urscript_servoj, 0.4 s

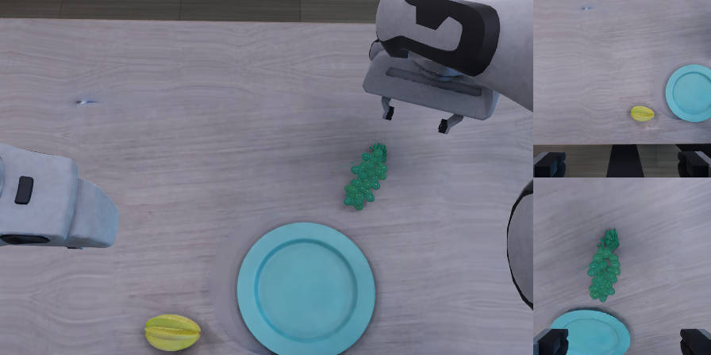R joints 1 44 0 -89 7 110 57, 615 -222 200, -39 11 -91, -26 -97 -1, 78. L joints 0 -39 0 -158 1 121 46, 334 254 441, 3 1 -100, -1 -100 -1, 78. Camera 196 15 925, 39 1 -92, 2 -100 0
servoj([0.0109, 0.7760, -0.0002, -1.5479, 0.1261, 1.9182, 0.9874]) # right
rq_move(0) # right
servoj([0.0013, -0.6848, 0.0078, -2.7571, 0.0126, 2.1038, 0.7952]) # left
rq_move(0) # left

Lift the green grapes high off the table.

servoj([-0.0018, 1.1617, 0.0142, -1.0344, 0.1690, 1.7032, 1.0693]) # right
